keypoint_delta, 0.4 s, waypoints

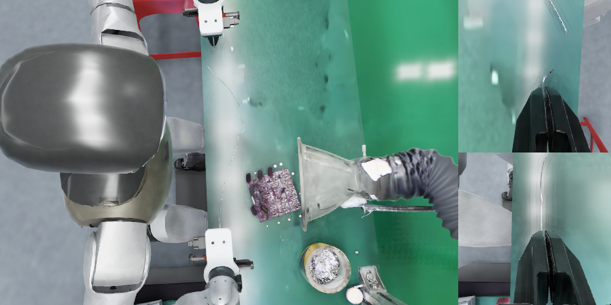R -18 724 -68, -2 83 56, 100 -2 7, 1. L -38 723 383, 5 90 -43, -100 1 -9, 0. Camera 741, 0 99 16, 100 0 0

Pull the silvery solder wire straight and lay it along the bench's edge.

R503501490502501499493502497 L500501508497502505488502502
